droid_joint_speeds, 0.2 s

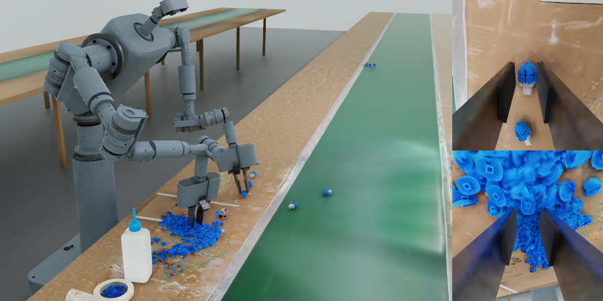R joints 15 58 3 -91 74 77 92, 361 -242 31, -16 10 -98, -54 -84 0, 27. L joints -143 -99 147 -99 10 97 24, 439 68 32, 28 -9 -95, -95 -20 -26, 24. Camera 987 -1685 865, -31 89 -34, 94 33 0

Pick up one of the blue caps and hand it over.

[-0.02, 0.01, 0.00, 0.02, -0.01, -0.02, -0.01, 0.71, 0.00, 0.00, 0.00, 0.00, 0.00, 0.00, 0.00, 0.78]
